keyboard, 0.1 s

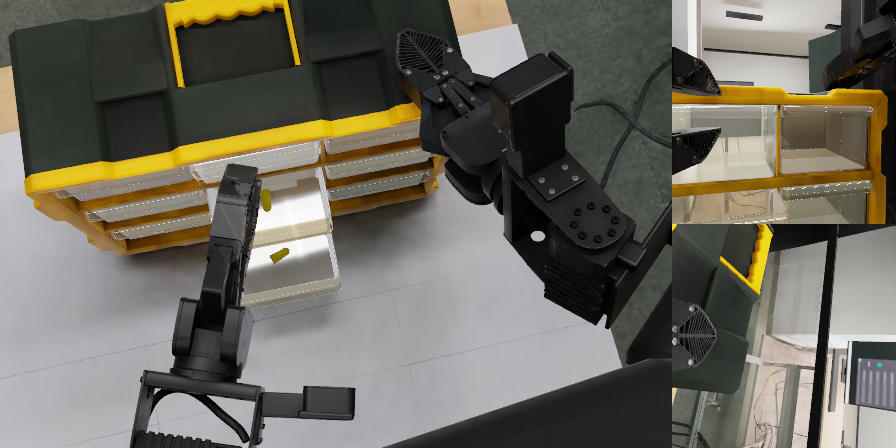R 69 631 296, -45 39 80, 87 0 49, 0. L -81 671 185, 15 4 99, 0 100 -4, 32. Camera 960, 0 98 22, 100 0 0

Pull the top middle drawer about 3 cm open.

L> f1 s1 x27
